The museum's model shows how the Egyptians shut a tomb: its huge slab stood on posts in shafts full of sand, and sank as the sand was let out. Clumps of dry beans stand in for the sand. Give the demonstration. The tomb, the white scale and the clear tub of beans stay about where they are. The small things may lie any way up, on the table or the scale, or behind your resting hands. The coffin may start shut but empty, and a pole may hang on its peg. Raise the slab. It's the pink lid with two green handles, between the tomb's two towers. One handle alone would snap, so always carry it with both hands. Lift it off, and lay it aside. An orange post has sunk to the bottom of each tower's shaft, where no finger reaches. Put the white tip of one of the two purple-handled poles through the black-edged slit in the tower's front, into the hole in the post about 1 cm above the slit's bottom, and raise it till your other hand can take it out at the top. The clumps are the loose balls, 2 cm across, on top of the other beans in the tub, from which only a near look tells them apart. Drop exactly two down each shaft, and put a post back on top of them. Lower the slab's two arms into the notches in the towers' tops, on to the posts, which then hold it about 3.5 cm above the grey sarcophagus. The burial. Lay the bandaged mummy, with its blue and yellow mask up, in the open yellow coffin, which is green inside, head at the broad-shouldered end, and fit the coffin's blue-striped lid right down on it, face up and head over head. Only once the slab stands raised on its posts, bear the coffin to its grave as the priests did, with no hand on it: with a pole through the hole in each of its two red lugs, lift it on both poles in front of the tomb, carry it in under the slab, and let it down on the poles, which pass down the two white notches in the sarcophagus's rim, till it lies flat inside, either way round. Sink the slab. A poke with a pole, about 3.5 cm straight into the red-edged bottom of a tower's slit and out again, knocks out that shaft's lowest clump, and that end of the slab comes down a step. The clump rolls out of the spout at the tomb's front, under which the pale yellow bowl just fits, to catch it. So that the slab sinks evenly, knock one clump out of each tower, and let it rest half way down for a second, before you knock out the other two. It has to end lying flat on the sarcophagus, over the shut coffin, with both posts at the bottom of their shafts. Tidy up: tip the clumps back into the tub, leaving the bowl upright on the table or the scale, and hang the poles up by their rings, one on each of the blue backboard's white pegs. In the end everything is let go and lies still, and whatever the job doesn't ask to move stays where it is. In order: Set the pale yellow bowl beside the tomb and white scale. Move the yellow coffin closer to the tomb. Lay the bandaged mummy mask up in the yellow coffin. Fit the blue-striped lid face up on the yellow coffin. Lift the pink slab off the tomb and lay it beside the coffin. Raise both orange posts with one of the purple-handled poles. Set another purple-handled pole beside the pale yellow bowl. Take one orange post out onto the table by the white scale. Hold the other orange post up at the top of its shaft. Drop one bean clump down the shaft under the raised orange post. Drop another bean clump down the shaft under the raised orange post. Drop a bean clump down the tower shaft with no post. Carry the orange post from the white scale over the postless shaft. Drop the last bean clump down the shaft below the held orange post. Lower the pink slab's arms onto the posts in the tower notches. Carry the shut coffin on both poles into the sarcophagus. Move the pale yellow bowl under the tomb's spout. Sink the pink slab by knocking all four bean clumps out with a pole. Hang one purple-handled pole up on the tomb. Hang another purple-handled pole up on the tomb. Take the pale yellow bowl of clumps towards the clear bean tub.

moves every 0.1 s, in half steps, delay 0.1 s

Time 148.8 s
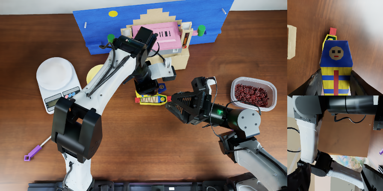C570 R514654299404487524487599505060 L502698326527596496515492402037

L480598496516526539490
L486574492503514525490
L490558487498508516490
L491542485497506512490
L492534484496504509490
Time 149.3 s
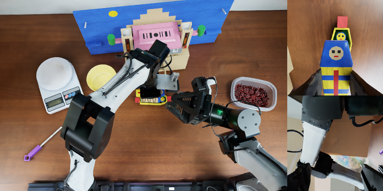C570 R514654299404487524487599505060 L502707328514599503506502400037

L488532482494504508490
L488530482494504508490
L488530482494504508490
L488530482494504508490
L491526485495502507490
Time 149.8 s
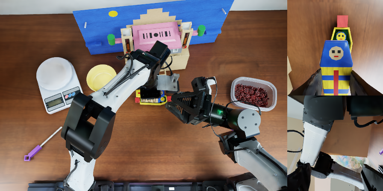C570 R514654299404487524487599505060 L502709327512599502505501400037

L495516491
L499506497
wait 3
L503502499
L504506500
L509514499
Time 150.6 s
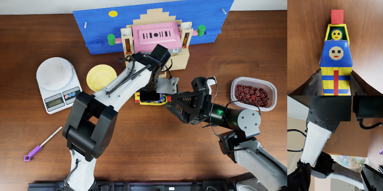C570 R514654299404487524487599505060 L501711326510599501504500400037

L512520498
L512524496
L512522496
L509516499
L506512500
